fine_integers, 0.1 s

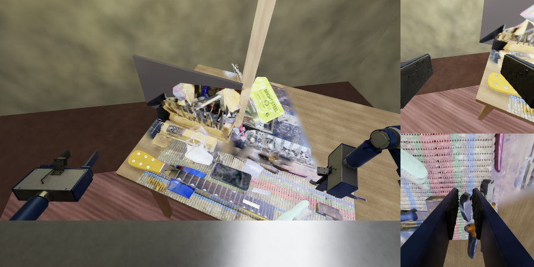R 396 -460 71, 0 0 -100, 91 -41 0, 16. L 444 392 210, 92 -1 -38, -1 -100 -2, 86. Base. Camera 116 -1 761, 61 0 -79, 0 -100 0
39579,-45989,7082,-26403,-17012,-63,1620,44395,39242,21029,-26031,374,-17411,8600,0,0,0

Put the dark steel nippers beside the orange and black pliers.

38389,-47308,5309,-26360,-17089,-96,0,44400,39243,21036,-26036,368,-17414,8600,0,0,-16
